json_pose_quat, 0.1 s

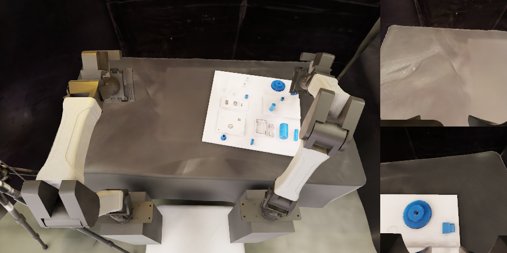R 456 -429 66, 67 -16 -72, -22 -98 1, 41. L 333 248 212, 72 0 -69, 0 -100 0, 73. Camera -145 14 821, 51 0 -86, -1 -100 -1
{"right": {"position": [0.456, -0.429, 0.066], "rotation": [0.045, 0.923, -0.100, 0.370], "gripper": 0.041}, "left": {"position": [0.333, 0.248, 0.212], "rotation": [0.000, 0.920, 0.002, 0.392], "gripper": 0.073}}

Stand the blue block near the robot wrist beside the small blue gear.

{"right": {"position": [0.469, -0.440, 0.068], "rotation": [0.040, 0.918, -0.092, 0.383], "gripper": 0.040}, "left": {"rotation": [0.000, 0.920, 0.002, 0.391]}}
